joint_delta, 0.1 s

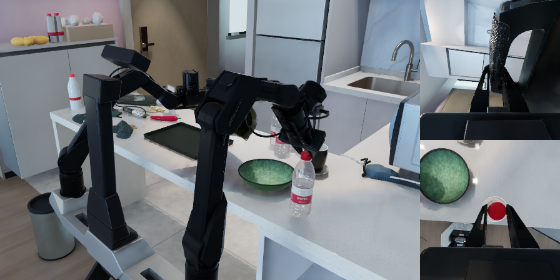R joints -10 95 -81 37 7 -9, 375 -368 216, 61 3 -80, 4 -100 -1, 30. L joints -29 124 -86 -41 15 83, 552 81 276, 97 -24 0, -3 -13 -99, 17. Camera -481 -826 644, 66 65 -38, 70 -72 0

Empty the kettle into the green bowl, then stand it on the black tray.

R500500500500500500470 L465533430538505531483
